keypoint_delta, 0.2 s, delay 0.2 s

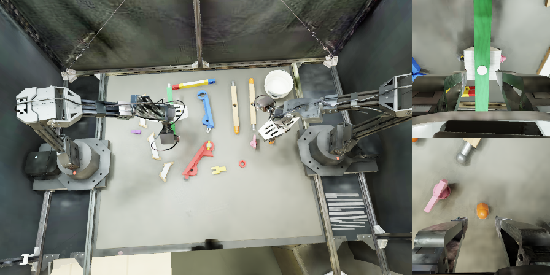R 250 961 355, 1 100 0, 84 -1 54, 35. L -150 945 457, -2 90 43, -100 2 -7, 35. Camera 1022, -1 94 34, 100 1 0

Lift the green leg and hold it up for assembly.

R504503499502500501502499500 L497516502501500500492502500
